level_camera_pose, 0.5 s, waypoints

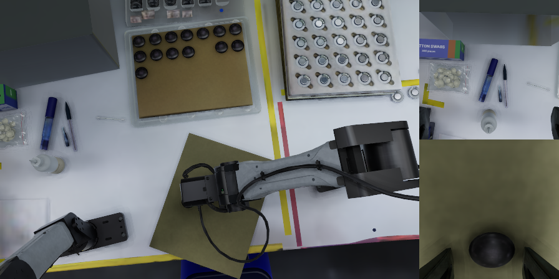R 25 854 22, 2 100 0, -15 0 99, 56. L -437 550 164, -12 87 47, 97 1 22, 98. Camera 870, -3 99 17, 100 3 0
R506714256502600500485500599056 L391638291488587547597501522098

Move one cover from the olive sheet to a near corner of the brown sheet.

R507714256501600500486500599024
